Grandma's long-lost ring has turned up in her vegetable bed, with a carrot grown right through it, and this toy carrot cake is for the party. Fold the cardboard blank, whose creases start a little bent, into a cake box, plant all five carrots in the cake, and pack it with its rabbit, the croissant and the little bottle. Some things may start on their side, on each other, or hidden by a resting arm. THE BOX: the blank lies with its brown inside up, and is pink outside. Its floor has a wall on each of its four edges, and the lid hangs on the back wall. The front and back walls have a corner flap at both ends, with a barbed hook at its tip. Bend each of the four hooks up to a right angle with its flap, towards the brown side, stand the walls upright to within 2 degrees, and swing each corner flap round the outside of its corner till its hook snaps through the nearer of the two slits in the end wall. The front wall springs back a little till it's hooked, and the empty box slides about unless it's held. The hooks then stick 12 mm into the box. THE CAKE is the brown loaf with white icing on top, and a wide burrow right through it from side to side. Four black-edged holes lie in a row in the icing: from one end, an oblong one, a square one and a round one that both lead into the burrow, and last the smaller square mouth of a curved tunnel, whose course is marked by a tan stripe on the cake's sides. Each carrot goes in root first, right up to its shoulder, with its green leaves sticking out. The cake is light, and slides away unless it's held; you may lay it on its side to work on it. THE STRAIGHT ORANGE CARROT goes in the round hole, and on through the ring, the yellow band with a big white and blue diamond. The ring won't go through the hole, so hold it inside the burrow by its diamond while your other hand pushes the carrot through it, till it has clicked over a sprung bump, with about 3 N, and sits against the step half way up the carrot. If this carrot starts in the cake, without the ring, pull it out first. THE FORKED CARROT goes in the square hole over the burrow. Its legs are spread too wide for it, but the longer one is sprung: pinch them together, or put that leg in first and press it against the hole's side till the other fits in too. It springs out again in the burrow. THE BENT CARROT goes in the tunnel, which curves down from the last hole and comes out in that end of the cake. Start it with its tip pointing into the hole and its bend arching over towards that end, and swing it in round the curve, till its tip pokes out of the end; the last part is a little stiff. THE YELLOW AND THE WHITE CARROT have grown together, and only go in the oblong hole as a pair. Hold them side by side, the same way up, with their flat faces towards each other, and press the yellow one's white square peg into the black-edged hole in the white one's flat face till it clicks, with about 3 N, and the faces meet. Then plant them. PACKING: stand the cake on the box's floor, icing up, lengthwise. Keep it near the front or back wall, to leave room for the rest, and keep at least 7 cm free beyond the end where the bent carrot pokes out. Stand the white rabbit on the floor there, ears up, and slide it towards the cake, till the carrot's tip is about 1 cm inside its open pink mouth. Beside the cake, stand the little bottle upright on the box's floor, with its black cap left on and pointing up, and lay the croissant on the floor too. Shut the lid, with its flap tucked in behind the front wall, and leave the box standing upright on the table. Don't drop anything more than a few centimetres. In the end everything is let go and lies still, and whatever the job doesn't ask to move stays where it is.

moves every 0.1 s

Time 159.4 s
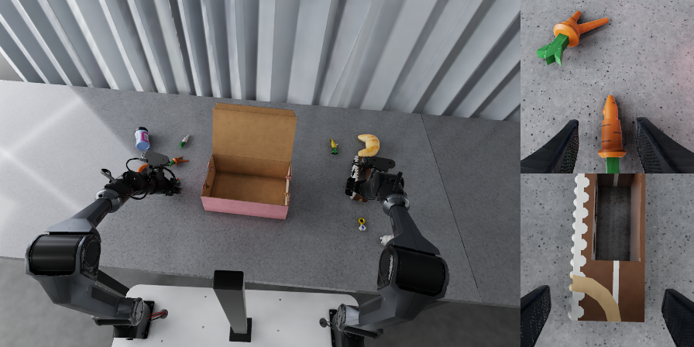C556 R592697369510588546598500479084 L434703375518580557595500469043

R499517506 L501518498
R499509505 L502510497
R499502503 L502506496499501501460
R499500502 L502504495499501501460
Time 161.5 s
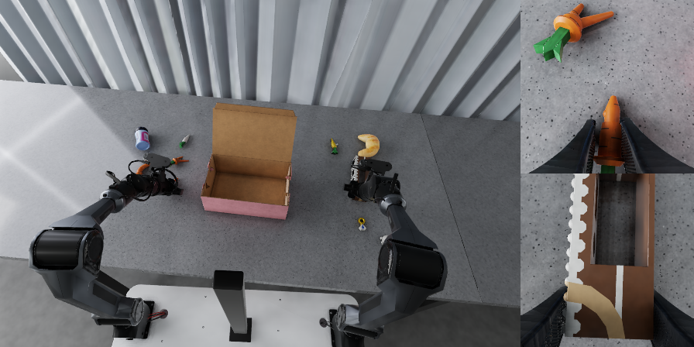C556 R592701370509588546598500480054 L434706376516580557596501471019

R500468500 L503473495
R500464500 L503468497
R499461503504500500490 L501466501
R499468505505500500490 L501476502
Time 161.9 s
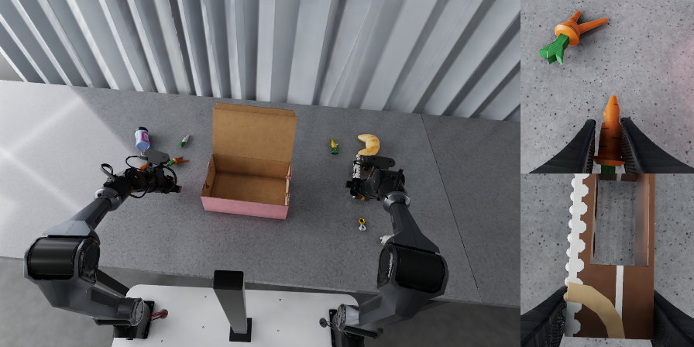C556 R592695369509590543598500479054 L434699374517582554595501469019

R499476506505500500490 L501485502
R499482506505500500490 L501489503503499499490
R499484506506500500490 L501490503503499499490
R499484506506500500490 L500490503503500499490
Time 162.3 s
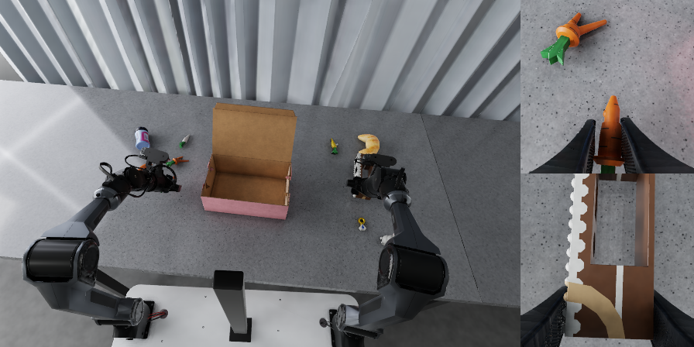C556 R592694369509590542598500479054 L434698374517583554595500470019

R499484507506500500490 L500490503503499499490
R499484507506500500490 L500491503503500499490
R499484506506500500490 L500491504503499499490
R499484507506500500490 L500491503503499499490
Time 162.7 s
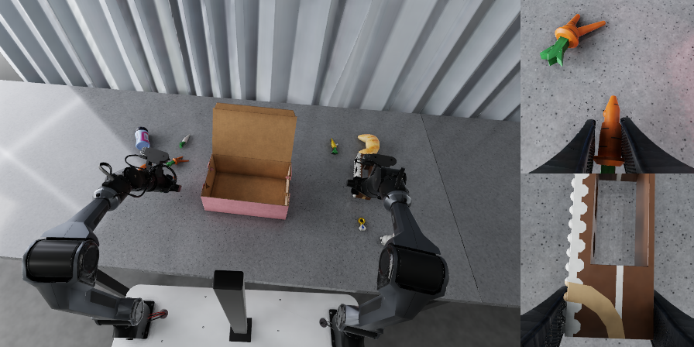C556 R592694369509590542598500479054 L434698374517582554595501469019

R499484507506500500490 L500491503503499499490
R499484506506500500490 L500491503503499499490
R499484506506500500490 L500491503503499499490
R499484507506500500490 L500492503503499499490
R499484506506500500490 L500492503503499499490
R499484507506499500490 L500493503
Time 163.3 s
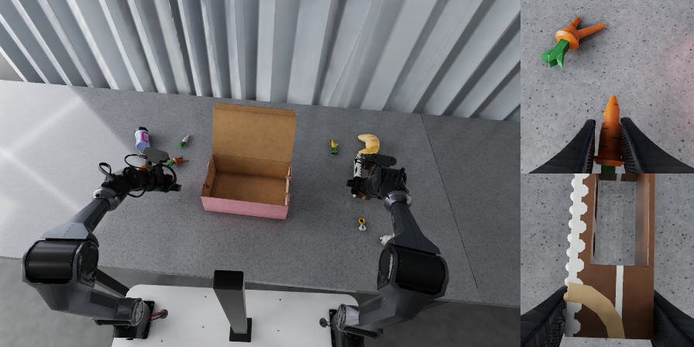C556 R592694369509590542598500479054 L434697374517582554595500469019

R499484507506499500490 L499494503
R498484507506500500490 L499494503
R498484507506500500490 L499494503
R499484506506500500490 L499494503
R499484506506500500490 L499494503
R499484507506500500490 L499494503
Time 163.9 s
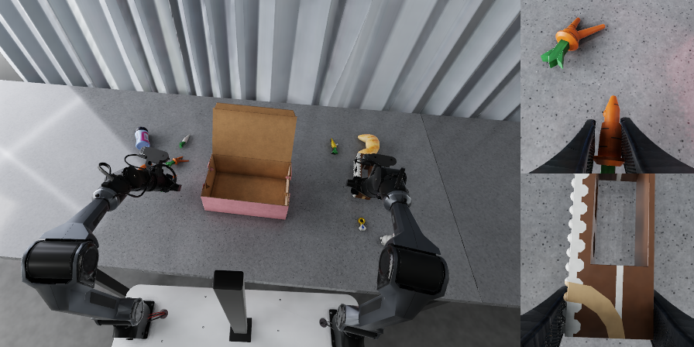C556 R592694369509590543598500480054 L434697374517582555595500469019

R499484506506500500490 L499495503
R499484506506500500490 L499496503
R499484507506500500490 L499497503
R499484507506500500490 L499498502
R499484506506500500490 L500482501
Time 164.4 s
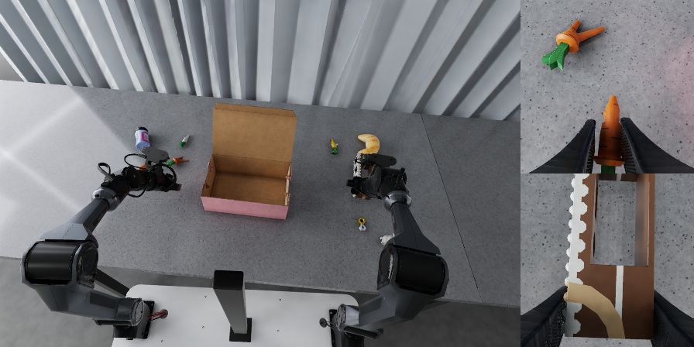C556 R592694369509590543598500480054 L435695374518581556595500470019

R499484506506500500490 L500467501
R499484507506500500490 L518456493503505500490
R499485507506500500490 L535455483505510501490
R499485506506500500490 L551460473507516501490
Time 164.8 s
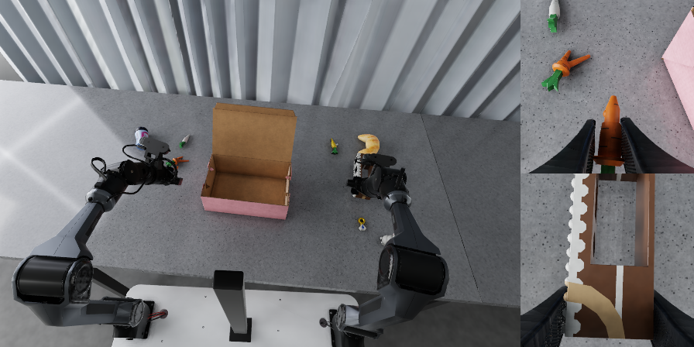C556 R592694369509590543598500480054 L441682372521578559593502463019

R499485506505500500490 L557464467509518500490
R499485507506500500490 L557467462510519500490
R499484507506500500490 L556472457510519499490
R499484506506500500490 L552475452509519499490
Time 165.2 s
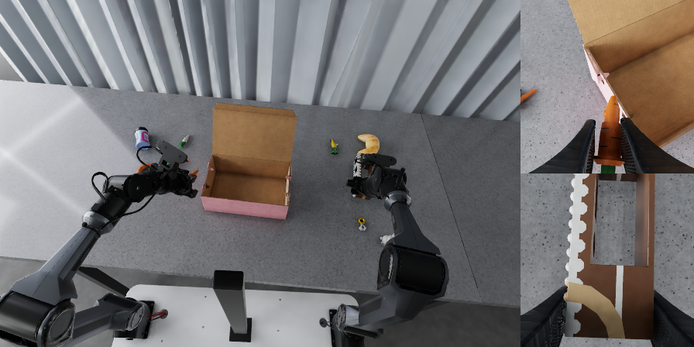C556 R592694369509590543598500480054 L459668358536569563583507444019

R499485506506500500490 L549476450509520498490
R499485506505500500490 L546478453507518498490
R499485507506500500490 L545480456505517498490
R499485506506500500490 L546483469499512498490
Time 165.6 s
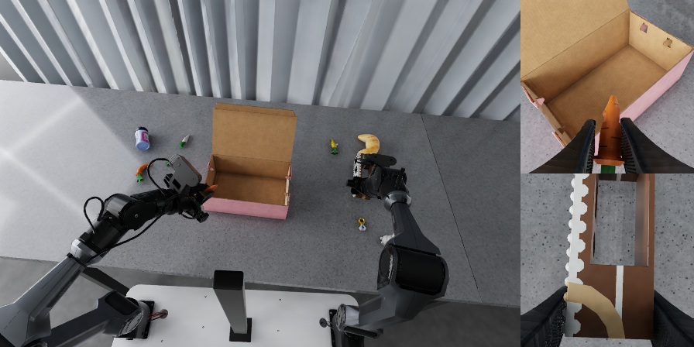C556 R592694369509590543598500480054 L474659341552562559569510428019

R499484506506500500490 L547485481494509498490
R499485506505500500490 L554487501489502499490
R499485506505500500490 L560494515485497501490
R499485506506500500490 L566506525484491504490
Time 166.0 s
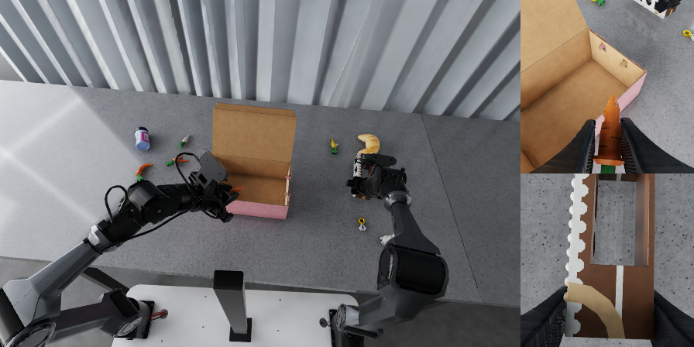C556 R592694369509590543598500480054 L492652338555567549566501425019

R499485507506500500490 L568514530484487505490
R499485506505500500490 L568522528486484505490
R499485506506500500490 L567526525489483505490
R499484507506500500490 L564531519493483504490
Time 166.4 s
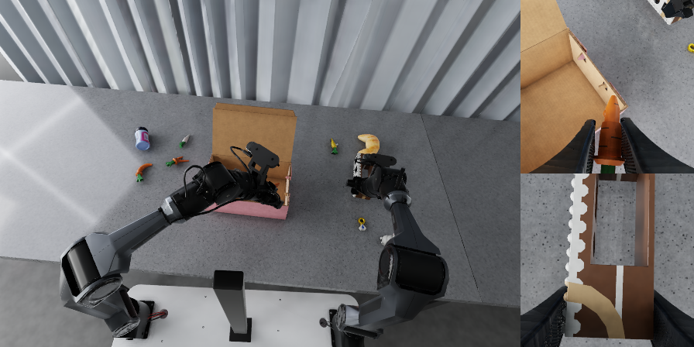C556 R592694369509590543598500480054 L516659345544578545577493437019

R499485507506500500490 L561532516496482503490
R499485506505500500490 L557534511499482502490
R499485506506500500490 L554534507501482501490
R499484507506500500490 L547532503503483500490
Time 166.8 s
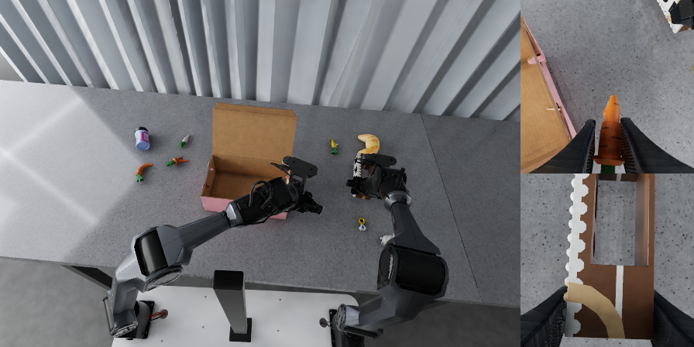C556 R592694369509590543598500480054 L538674346533582547588492452019

R499485506505500500490 L541529501505483499490
R499485506506500500490 L528522502506486499490
R499485506506500500490 L518515503507488499490
R499485506505500500490 L507518505506491503490
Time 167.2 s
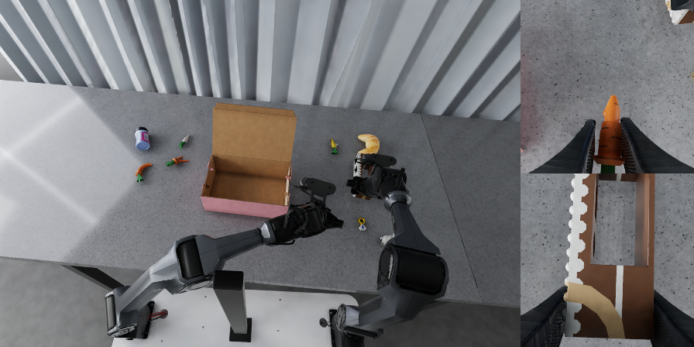C556 R592694369509590543598500480054 L551688342527582550593492464019

R499485507505500500490 L499523508505491506490
R499485506506500500490 L494512509505494506490
R500484506506500500490 L492497508505496504490
R499485507505500500490 L492484508506498501490
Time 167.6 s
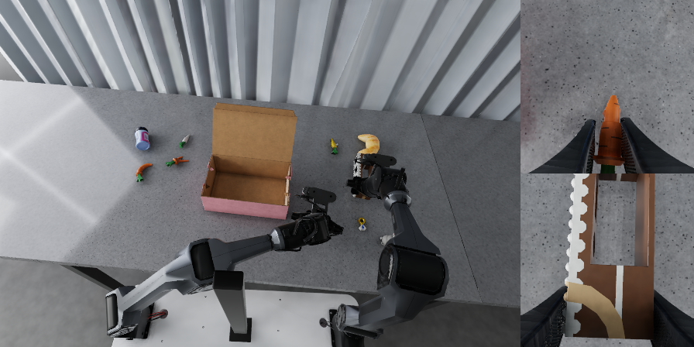C556 R592694369509590543598500480054 L551699342520584550595496469019

R499485507506500500490 L492477508507498500490
R499484507506500500490 L492478508507498500490
R499485506506500500490 L493478508507498500490
R499485507506500500490 L492478508507498501490
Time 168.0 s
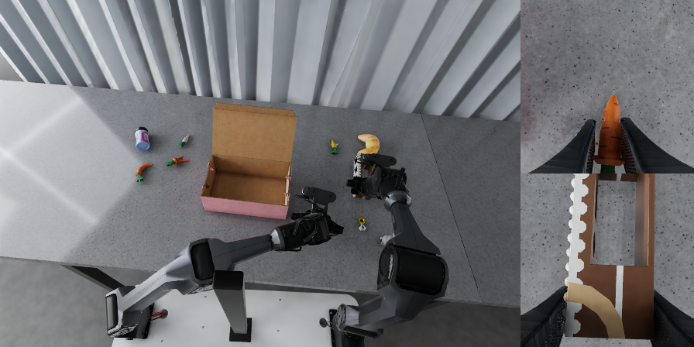C556 R592694369509590543598500480054 L551698342520584550595496469019

R499484507506500500490 L492478508507499501490
R499485507506499500490 L492478508507499501490
R499485506506500500490 L492478508507499501490
R499484507506500500490 L492478508507499501490
R499485507506500500490 L492478508507499501490
R499485506506500500490 L492478508507499501490
R499484507506500500490 L493480507506499501490
R499485507506500500490 L495486505504499501490
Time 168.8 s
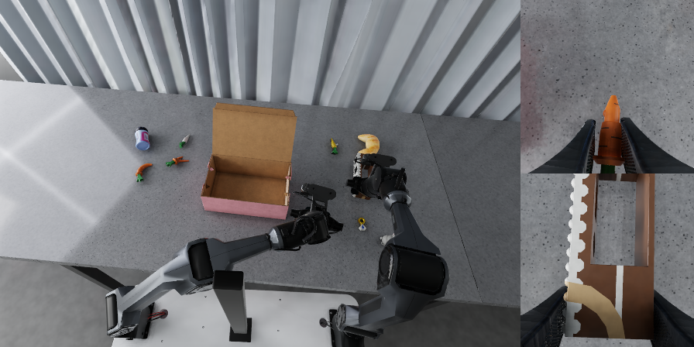C556 R592694369509590543598500480054 L550695344519582554595497470019

R499485507506500500490 L497493503
R499485507506500500490 L498496501
R499484507506500500490 L499497501
R499484507506499500490 L499497501
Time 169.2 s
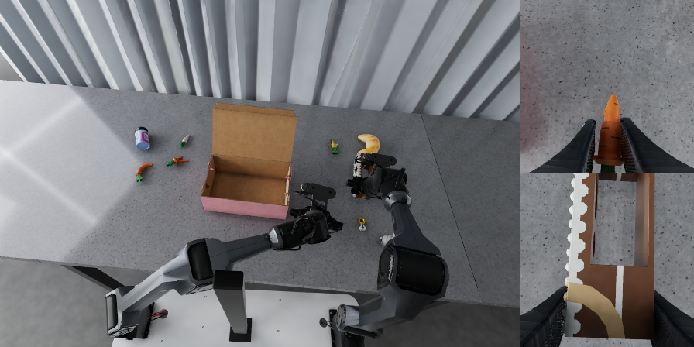C556 R592693369509590543598500479054 L550694344519582554595498470019

R499486506505500500490 L499497502
R499487506505500500490 L499497502
R500487506505500499490 L499496502
R500487506505500499490 L499497502
R500488506505500499490 L499497502
R501488506504500499490 L499497501
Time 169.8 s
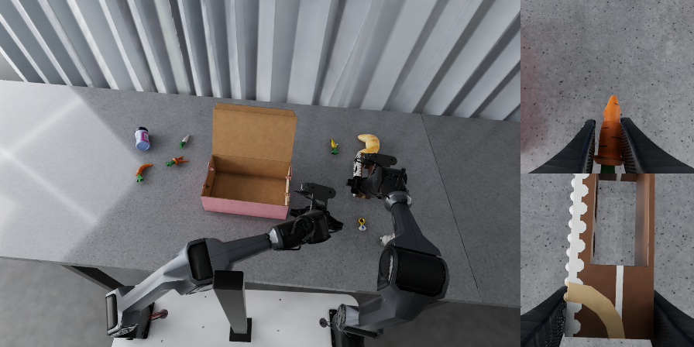C556 R592693369509590543598501479054 L550694344519582554595498470019

R500488506504499499490 L499499502
R500488506504499499490 L499501502
R500489506504499499490 L499507502502499501490
R501489506504500500490 L499513502
R500488506504500500490 L500517503502499502490
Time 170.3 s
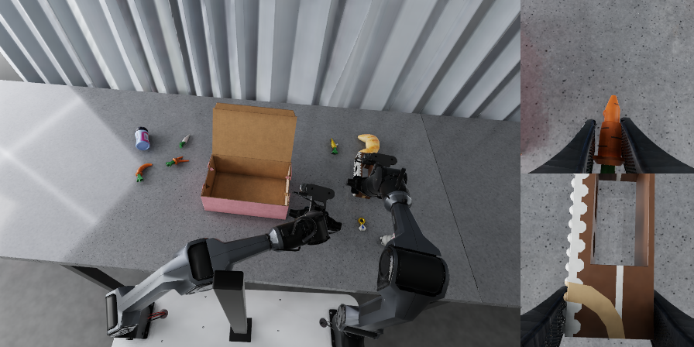C556 R592693369509590544598500479054 L549696345518582555596499471019

R500488506504499499490 L501520502
R500489505504499499490 L501522502501499502490
R500490505504500500490 L501526501500499503490
R500490505504500500490 L500525501500499503490
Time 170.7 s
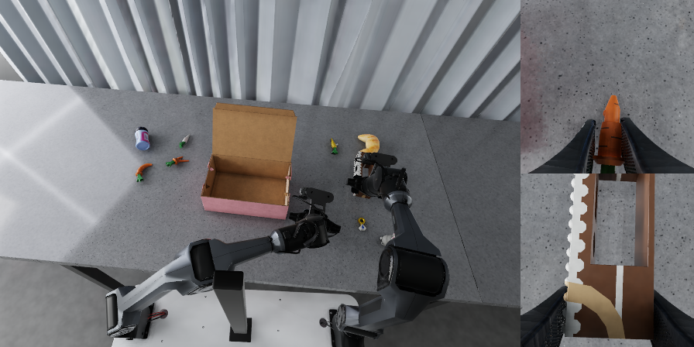C556 R592693369509589544598500479054 L549701345516582555596500472019

R500489505504499499490 L500523501500499503490
R500489505504499499490 L500516502
R500490505504499500490 L499511502
R500490505504499500490 L499507502501500501516
